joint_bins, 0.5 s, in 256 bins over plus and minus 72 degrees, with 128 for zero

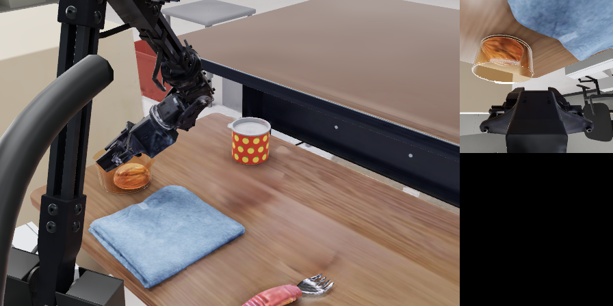R joints 22 19 22 51 71 45, 215 224 74, -48 62 -62, -80 -60 2, 34. Camera -120 -294 418, 65 57 -50, 66 -75 0

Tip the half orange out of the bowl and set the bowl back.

127 130 128 129 127 125 157
